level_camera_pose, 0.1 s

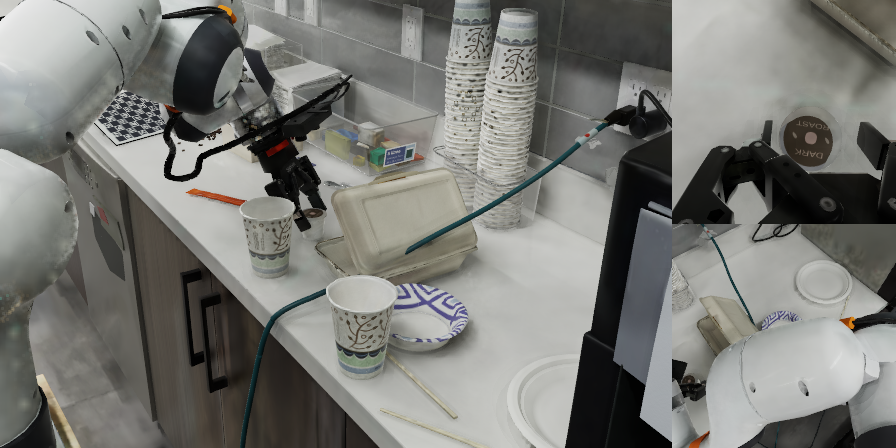R -39 582 1207, 48 86 -18, -33 -1 -94, 75. Camera 620, 0 44 90, 100 0 0
R490646552548586482467499406075

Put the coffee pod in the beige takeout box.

R491647553547587484468500405034
